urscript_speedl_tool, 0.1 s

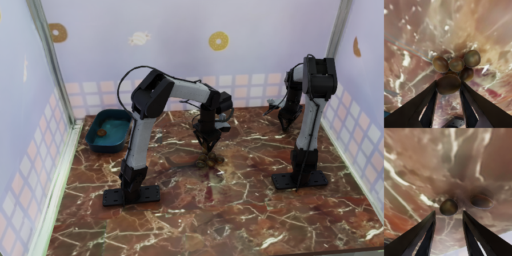R 420 905 1126, -1 100 -3, 63 3 78, 49. L 58 880 962, -1 100 0, 58 0 -81, 42. Camera 944, 0 63 77, 100 0 0

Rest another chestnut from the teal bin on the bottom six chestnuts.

speedl(in_tool([0.000, 0.003, 0.026, 0.00, 0.00, 0.00]), a=5) # right
rq_move(128) # right
speedl(in_tool([0.004, -0.003, 0.031, 0.00, 0.00, 0.00]), a=5) # left
rq_move(158) # left
